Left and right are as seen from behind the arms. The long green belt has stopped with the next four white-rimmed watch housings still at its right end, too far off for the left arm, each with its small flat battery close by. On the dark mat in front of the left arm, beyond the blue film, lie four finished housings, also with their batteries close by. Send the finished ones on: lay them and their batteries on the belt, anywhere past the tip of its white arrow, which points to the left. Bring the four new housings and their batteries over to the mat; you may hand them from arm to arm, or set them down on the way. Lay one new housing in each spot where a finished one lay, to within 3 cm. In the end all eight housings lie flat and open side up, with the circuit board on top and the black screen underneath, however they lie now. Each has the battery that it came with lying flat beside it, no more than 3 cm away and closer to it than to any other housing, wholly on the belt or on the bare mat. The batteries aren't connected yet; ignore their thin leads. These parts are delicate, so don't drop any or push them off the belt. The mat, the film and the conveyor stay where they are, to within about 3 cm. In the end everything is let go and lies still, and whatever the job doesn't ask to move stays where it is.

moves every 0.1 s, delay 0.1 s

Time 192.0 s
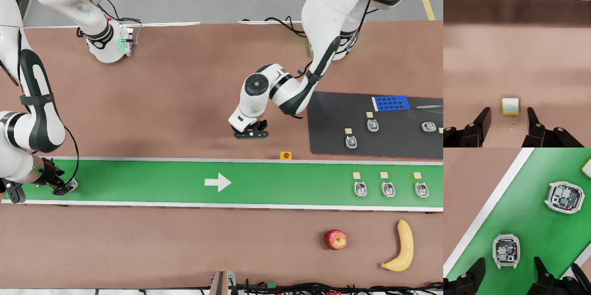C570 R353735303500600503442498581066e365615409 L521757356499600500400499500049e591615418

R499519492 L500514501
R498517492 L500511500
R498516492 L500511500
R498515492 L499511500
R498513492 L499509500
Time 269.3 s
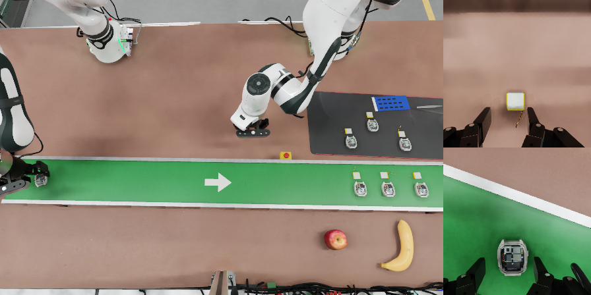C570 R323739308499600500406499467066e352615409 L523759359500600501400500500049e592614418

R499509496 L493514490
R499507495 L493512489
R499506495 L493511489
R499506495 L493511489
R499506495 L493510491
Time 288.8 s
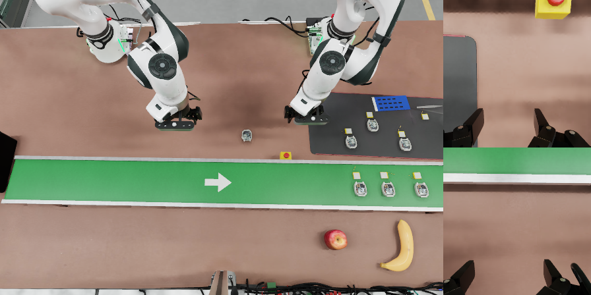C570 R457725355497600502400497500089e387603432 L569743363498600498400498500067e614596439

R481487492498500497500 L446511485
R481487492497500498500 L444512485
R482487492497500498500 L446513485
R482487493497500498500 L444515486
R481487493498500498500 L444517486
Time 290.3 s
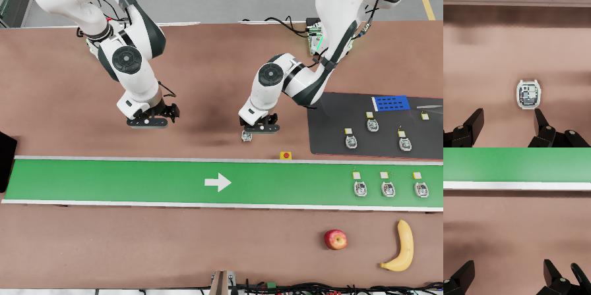C570 R439718354498600501400498500089e378598440 L528747358498600499400498500067e598607424

R491490494 L480514493
R492490494 L481514493
R492490495 L481514493
R494491495 L483513493
R496492495 L486513493
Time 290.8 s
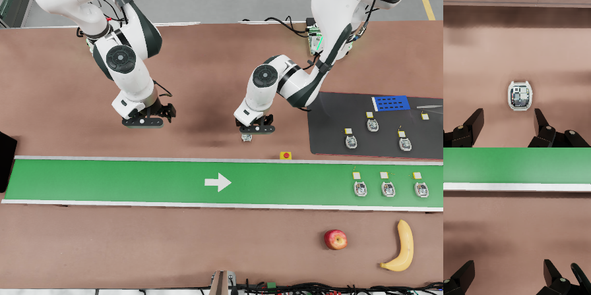C570 R436717353498600501400498500089e377597441 L524748358498600500400498500067e596609422

R498493495 L489512493
R499494495 L490512493
R499495495 L491511493
R500496497 L491511494
R501498498 L491510495
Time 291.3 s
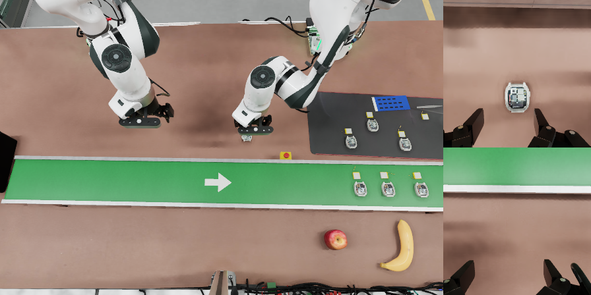C570 R435715352499600501400499500089e376597442 L523749357499600499400499500067e595610421

R502499499 L492508496
R503500500 L495505498
R502500500 L498501499
R502500500 L500498500
L502496501
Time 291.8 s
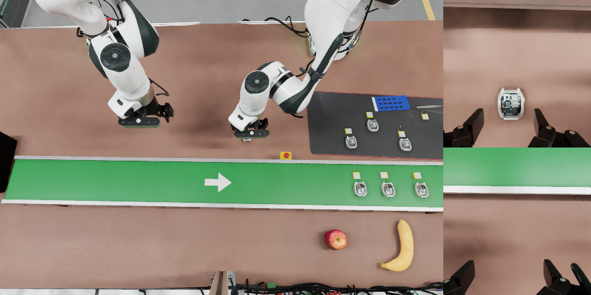C570 R435715352499600500400499500089e376596443 L521752356500600500400500499067e593613419

L502496501
L502497501
L503497501
L503497501
L503497501
L503497501
L503497502
L503497502
L503498502
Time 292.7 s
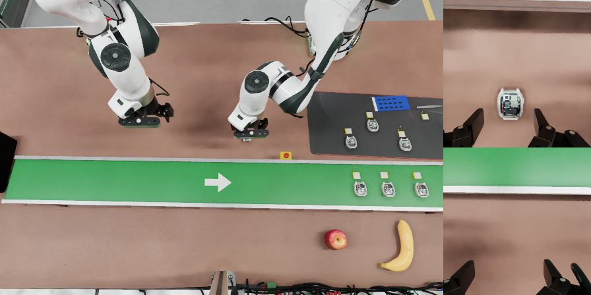C570 R435715352499600500400499499089e376596443 L520752355500600500400500499067e593613419

L502500502
L502501502
L502508503
L501515503
L500519502500501501500
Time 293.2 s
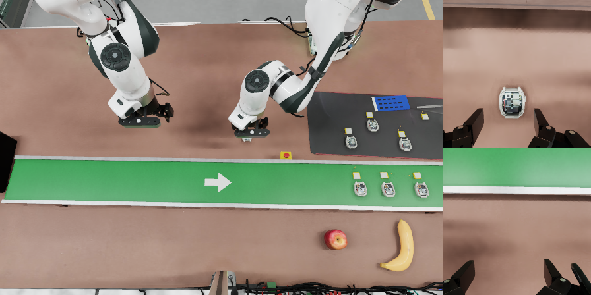C570 R435715352499600500400499500089e376596443 L521752356500600500400500499067e593613419

L498522500
L496523497
L495523495
L494522493
L494522493
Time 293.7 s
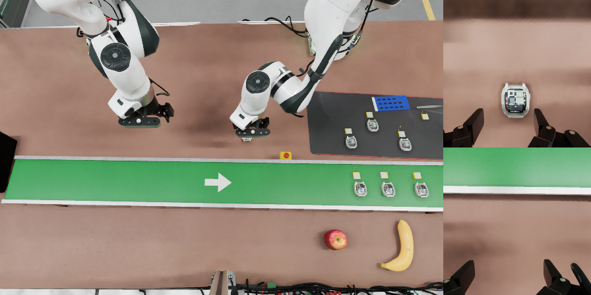C570 R435715352499600500400499500089e376596443 L523756358501600501400501500067e593613418

L494520492
L494519492
L494519491
L494516491
L494514491
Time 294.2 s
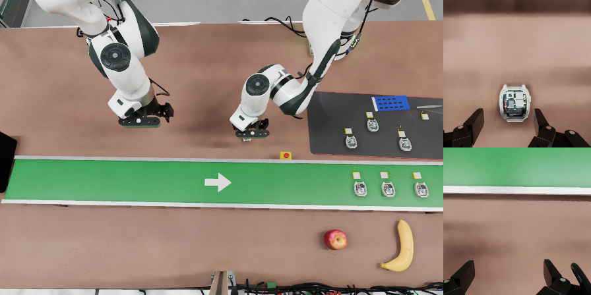C570 R435715352499600500400499500089e376596443 L523759359500600501400500500067e592615417

L494512491
L494511490
L494511490
L494510491
L494508493
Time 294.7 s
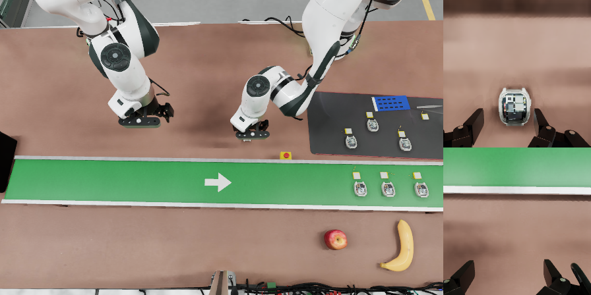C570 R435715352499600500400499500089e376596443 L523761358499600500400499500067e591616416

L494504495
L496501498
L498498500
L500497501
L501497501
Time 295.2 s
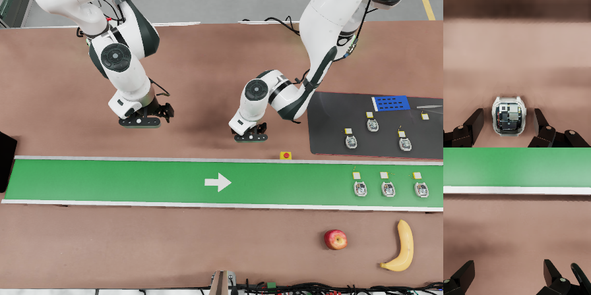C570 R435715352499600500400499500089e376596442 L521763356499600500400499500067e590618414

L502498501
L503498501
L503498502
L502498502
L502498502
L502498502
L502498502
L502498502501500500460
L502498502501500500460
L502498502500500500460
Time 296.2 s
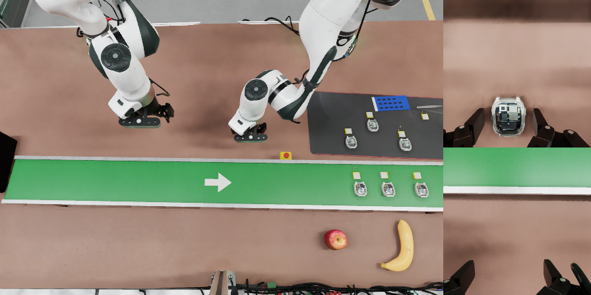C570 R435715352499600500400499500089e376596442 L521763356499600500400499500056e590618414

L501498502500500500460
L501498502500500500460
L501498502500500500460
L501499502500500500460
L501499502
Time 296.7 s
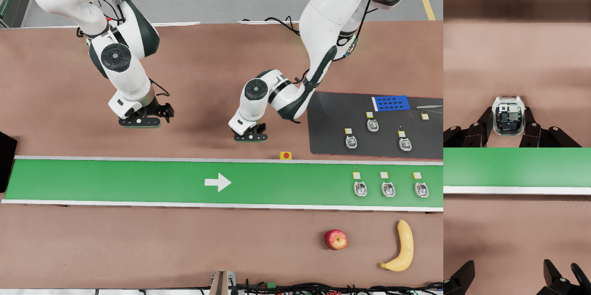C570 R435715352499600500400499500089e376596442 L521763356499600500400499500042e590618415

L501500502
hold
hold
L499493500
L499486500
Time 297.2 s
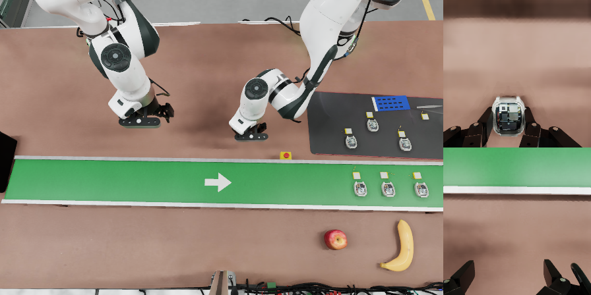C570 R435715352499600500400499500089e376596442 L521762357499600500400499500042e590617415

L503475500
L507466501
L520466503
L532469504
L535477505
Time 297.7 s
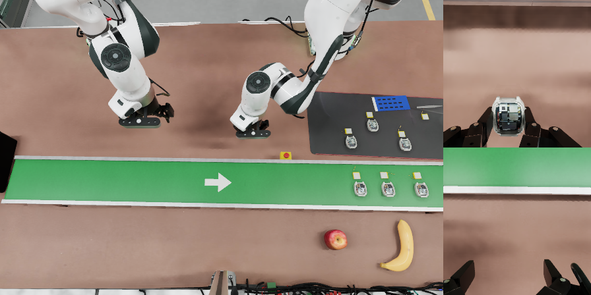C570 R435715352499600500400499500089e376596442 L524754355501600498400501500042e593613419

L540484506503501502490
L542488506503501502490
L540490506503501502490
L541492505502501503490
L542493505501501503490
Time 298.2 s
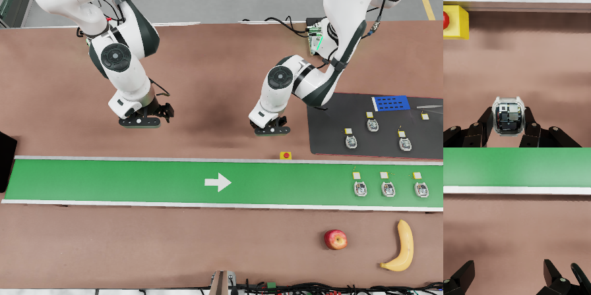C570 R435715352499600500400499500089e376596442 L540748356502600499400502499042e601605425

L540494504501501504490
L541495503500501504490
L542495502500501504490
L540496501500501503490
L542496500500501503490
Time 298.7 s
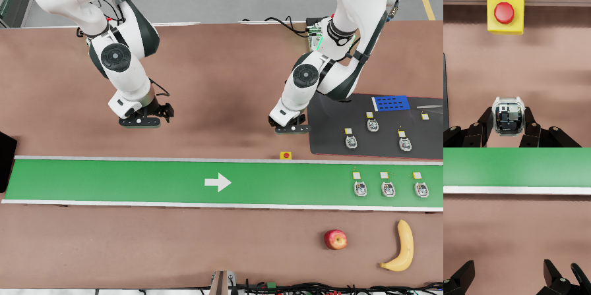C570 R435715352499600500400499500089e376596442 L558747357502600501400502499042e608601429

L543496498499501503490
L541497498499501504490
L542497498499501504490
L543496498499501503490
L542496497498500503490
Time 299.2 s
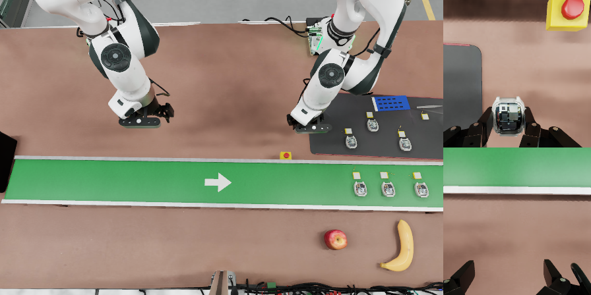C570 R435715352499600500400499500089e376596442 L575747358502600502400502499042e614598434

L542496497498500503490
L543496497498501503490
L542496497498501503490
L543496496498501503490
L544496495498501503490
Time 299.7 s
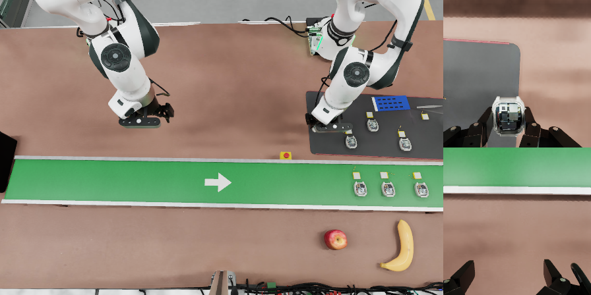C570 R435715352499600500400499500089e376596442 L592747359501600502400501499042e618596437

L542496495498501503490
L543496495498501502490
L544496495498501502490
L542495495498501502490
L544495494498501502490
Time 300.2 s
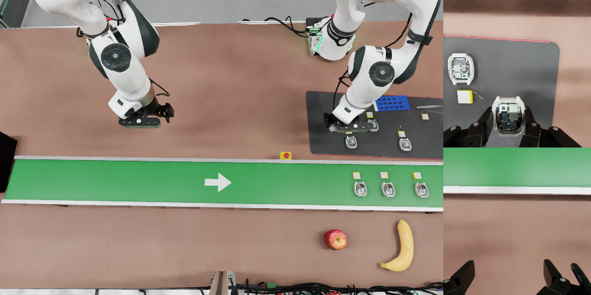C570 R435715352499600500400499500089e376596442 L609747359501600502400501499042e622595439

L546496494498501502490
L544496494498501502490
L545496495498501502490
L546496495497501502490
L544496495497501502490
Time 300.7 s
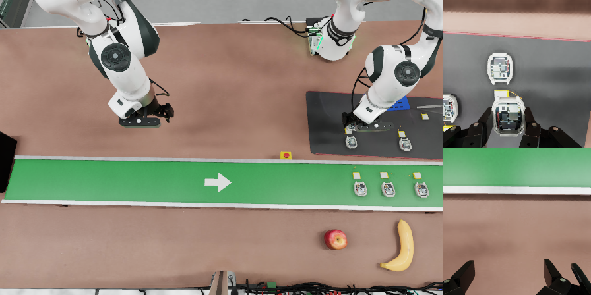C570 R435715352499600500400499500089e376596442 L626747359501600503400501499042e625595440

L546496494497500502490
L546496494497500502490
L545496493497501502490
L546496492497501502490
L548496491498501502490
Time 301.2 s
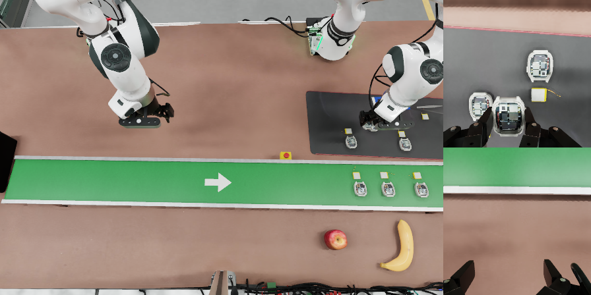C570 R435715352499600500400499500089e376596442 L643747361500600502400500499042e629595441

L547496489
L549497488
L551498488
L550500489
L552503488
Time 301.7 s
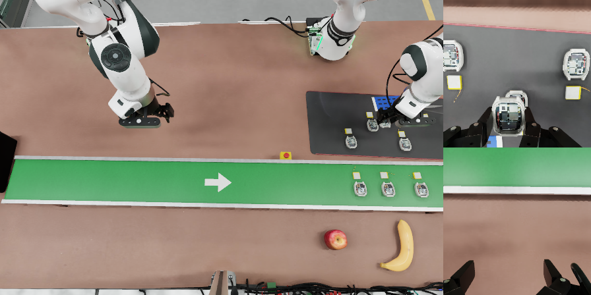C570 R435715352499600500400499500089e376596442 L659745361500600500400500499042e632595441

L553505488
L552507487
L554508487
L555509488
L554509488
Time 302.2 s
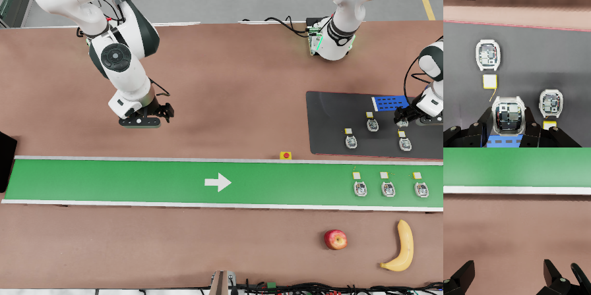C570 R435715352499600500400499500089e376596442 L676744362499600500400499499042e636596439

L555510488
L556511488
L555511488
L556514489
L557516489
